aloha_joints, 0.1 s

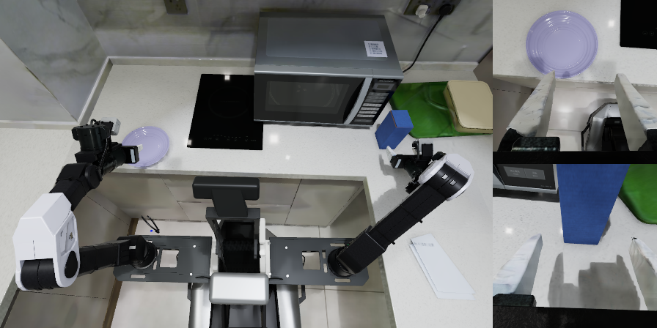R joints -47 128 -40 -59 44 -22, 384 -565 86, 94 2 -34, 2 -100 1, 89. L joints 6 76 -45 14 -6 2, 276 351 223, 74 1 -67, 1 -100 0, 60. Camera -147 -36 888, 49 3 -87, 4 -100 -2
[0.111, 1.330, -0.789, 0.237, -0.112, 0.030, 0.59, -0.825, 2.237, -0.691, -1.024, 0.768, -0.385, 0.88]

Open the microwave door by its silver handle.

[0.111, 1.330, -0.789, 0.237, -0.112, 0.030, 0.59, -0.819, 2.232, -0.679, -1.033, 0.766, -0.385, 0.88]
